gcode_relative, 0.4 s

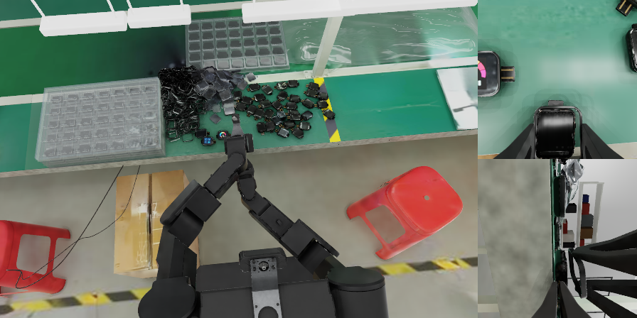R 532 6 3, 100 8 0, 0 -1 100, 2. L 570 4 32, 47 -11 -88, -3 -99 11, 35. Camera 36 41 1165, 38 -2 -92, -9 -100 -2

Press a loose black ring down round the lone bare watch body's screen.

T1 G91 G1 X0.0 Y0.0 Z0.0 A0.0 B0.0 C0.0 S0.0
T2 G91 G1 X-8.2 Y2.6 Z11.2 A3.1 B-6.0 C-0.8 S31.4
